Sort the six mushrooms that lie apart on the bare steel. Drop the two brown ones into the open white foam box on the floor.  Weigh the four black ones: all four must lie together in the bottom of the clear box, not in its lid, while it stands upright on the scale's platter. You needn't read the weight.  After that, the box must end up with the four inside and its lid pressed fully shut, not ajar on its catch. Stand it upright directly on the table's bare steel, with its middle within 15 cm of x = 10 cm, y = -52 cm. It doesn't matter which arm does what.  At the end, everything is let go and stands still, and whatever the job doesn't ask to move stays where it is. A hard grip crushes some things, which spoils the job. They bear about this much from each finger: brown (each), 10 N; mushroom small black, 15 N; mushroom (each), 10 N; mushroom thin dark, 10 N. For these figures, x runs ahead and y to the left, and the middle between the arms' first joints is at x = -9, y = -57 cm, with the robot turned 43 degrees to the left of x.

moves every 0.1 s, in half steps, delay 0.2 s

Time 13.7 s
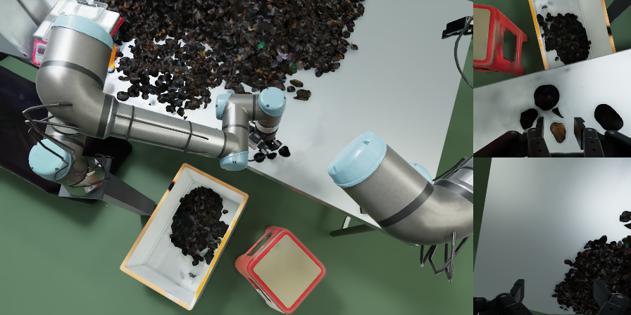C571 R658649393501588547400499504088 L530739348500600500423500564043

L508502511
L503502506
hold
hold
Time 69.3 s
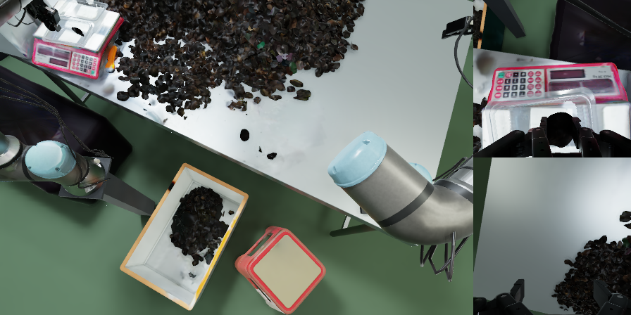C571 R658649393501588547400499504088 L325709454500600500405500530034

L503574497
L503544497
L501522499
L501512499
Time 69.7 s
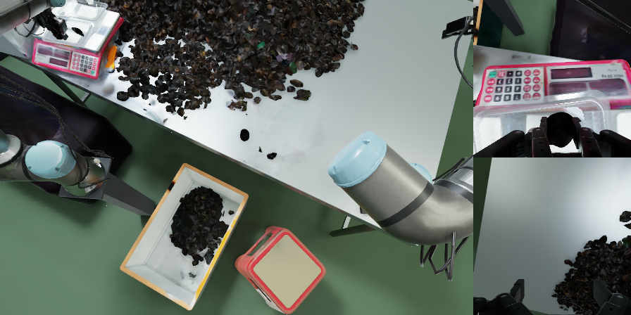C571 R658649393501588547400499504088 L325720453500600500405500530034

L501508499
L500504500
hold
hold
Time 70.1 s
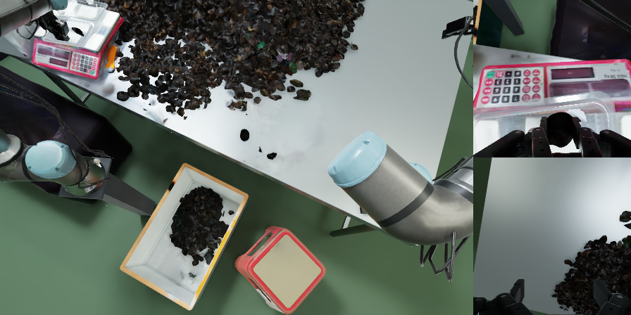C571 R658649393501588547400499504088 L325722453500600500405500530034

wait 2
L500498500500498500510
L500498500500498500510
L500498500500498500510
L500498500500500500510
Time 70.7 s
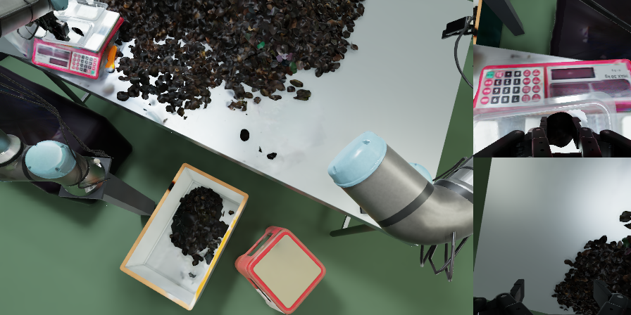C571 R658649393501588547400499504088 L325722453500600500405500530038

L500462500
L500428500
L511400495501500499505
L523384489501500499505
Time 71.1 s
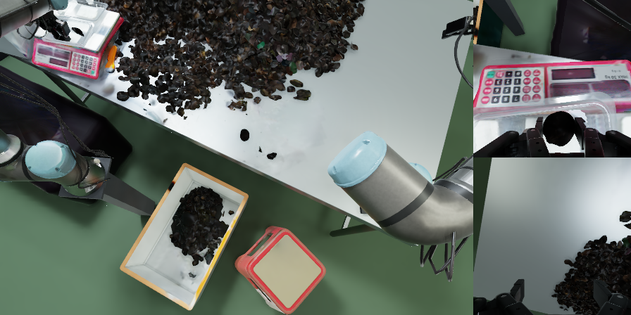C571 R658649393501588547400499504088 L325718453500600499405500530044

L530390485501500499505
L536400482500500500505
L530424485
L527444488
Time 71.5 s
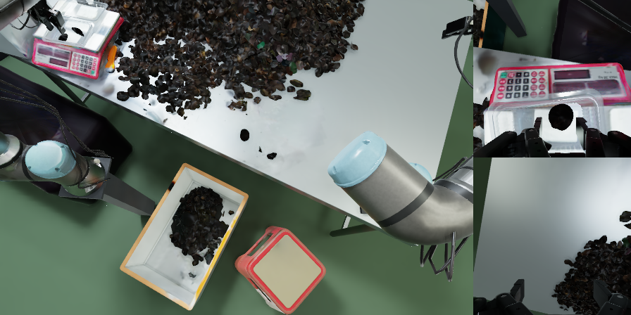C571 R658649393501588547400499504088 L328705452500600500405500530049

L517464492
L511478495
L506488497
L503494500
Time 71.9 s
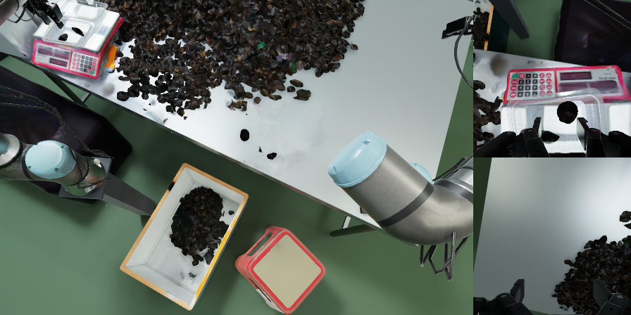C571 R658649393501588547400499504088 L331700451500600499405500530049

hold
hold
hold
hold
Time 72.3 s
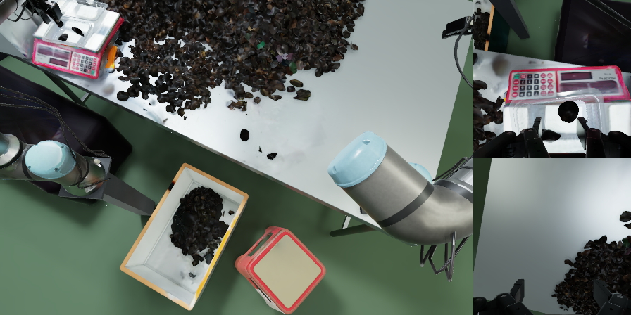C571 R658649393501588547400499504088 L331699451500600499405500530049

hold
L507502502
L524506507
L555510516500498500500
L593518527
L634528534500494500500
L675536539500492500500
L716542538500490500500
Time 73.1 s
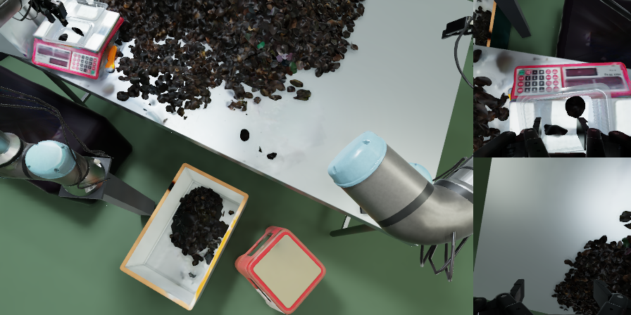C571 R658649393501588547400499504088 L339700453500600500404500529049

L754550529500488500500
L705540519500492500500
L732546506500490500500
L758550490500490500500
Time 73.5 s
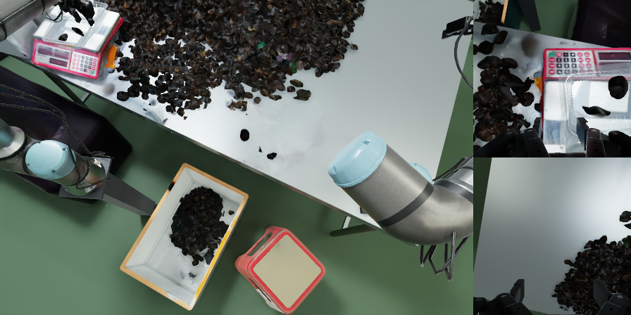C571 R658649393501588547400499504088 L365705458500600500403500525049

L710542486500492500500
L745548468499490501500
L772554445499488501500
L721546449499490501500
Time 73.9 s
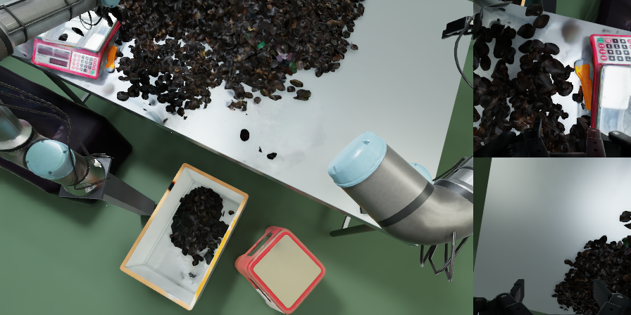C571 R658649393501588547400499504088 L392710457500600501402500522049

L756552425500490500500
L689538439500492500500
L725546410500492500500
L755554375500490500500
